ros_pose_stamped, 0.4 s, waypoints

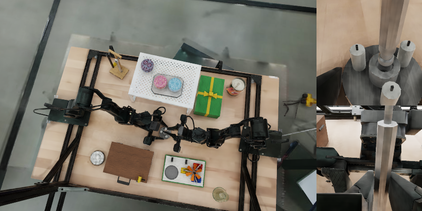R -26 -15 91, 8 97 -24, 100 -8 -1, 11. L -24 -6 13, -14 -84 -53, -99 16 0, 64. Camera -198 -5 1147, 27 4 -96, 16 -99 0
right_pose: {position: {x: -0.0257, y: -0.0153, z: 0.0909}, orientation: {x: -0.582, y: -0.532, z: -0.451, w: 0.418}}
right_gripper: {position: 0.0108}
left_pose: {position: {x: -0.0242, y: -0.0055, z: 0.0129}, orientation: {x: 0.564, y: -0.668, z: 0.315, w: 0.369}}
left_gripper: {position: 0.0643}

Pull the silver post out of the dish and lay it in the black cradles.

right_pose: {position: {x: -0.0259, y: -0.0156, z: 0.1010}, orientation: {x: -0.582, y: -0.532, z: -0.451, w: 0.418}}
right_gripper: {position: 0.0000}
left_pose: {position: {x: -0.0242, y: -0.0055, z: 0.0129}, orientation: {x: 0.564, y: -0.668, z: 0.314, w: 0.370}}
left_gripper: {position: 0.0530}
